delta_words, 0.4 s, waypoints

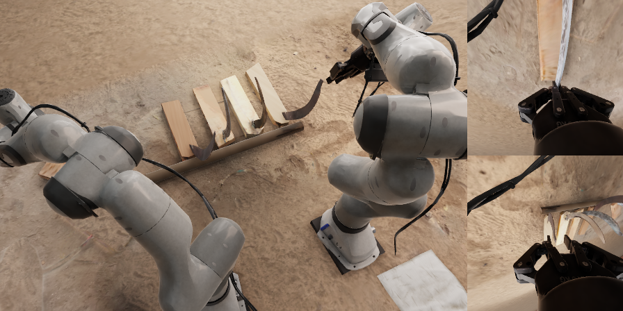R 353 829 815, -45 88 15, -86 -38 -36, 38. L -699 996 612, -19 98 6, -32 0 -95, 4. Camera 1132, 0 86 52, 100 0 0

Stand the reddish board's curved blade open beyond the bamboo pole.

R right 0 close 1 L right 61 up 84 near 19 tipaway 2 tipleft 4 close 4
